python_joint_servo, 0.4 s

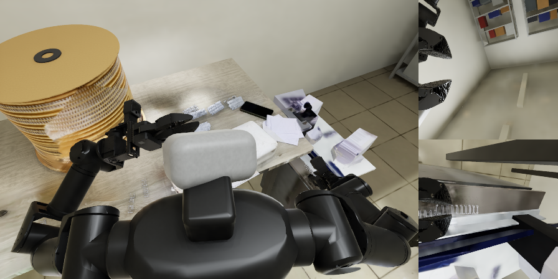R joints -5 -55 26 -70 -30 13 6, 474 -546 -210, 68 -8 -72, 29 -88 37, 17. L joints -19 48 -9 -123 159 53 3, 291 28 410, -4 -92 39, -28 38 88, 36. Camera -144 1 849, 65 -2 -76, -6 -100 -2
right.servo_j([-0.090, -0.953, 0.449, -1.223, -0.516, 0.231, 0.109])
right.gripper.move(0.017)
left.servo_j([-0.337, 0.834, -0.157, -2.149, 2.782, 0.919, 0.050])
left.gripper.move(0.036)

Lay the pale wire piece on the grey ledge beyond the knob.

right.servo_j([-0.232, -0.943, 0.613, -1.152, -0.482, 0.205, 0.078])
right.gripper.move(0.001)
